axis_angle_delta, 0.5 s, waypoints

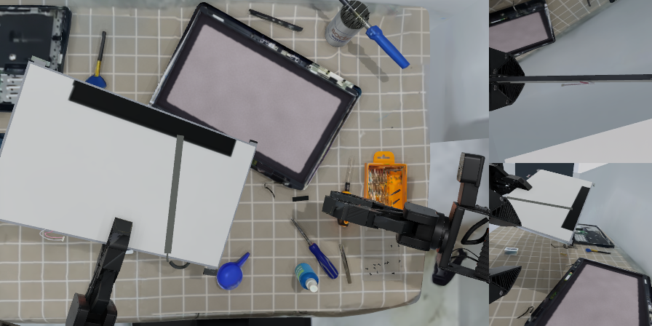R 240 -179 194, 25 89 -38, 8 -40 -91, 51. L 207 150 246, 95 -29 -12, 1 -38 92, 7. Camera 296 4 870, 1 -6 -100, 0 -100 6

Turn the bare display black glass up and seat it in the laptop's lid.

right position: 0.8 -2.6 0.5; rotation: -0.53 -0.50 -0.69 3.7; gripper: 5.0
left position: 1.3 -1.3 1.2; rotation: 0.87 -0.39 -0.30 4.3; gripper: 0.0
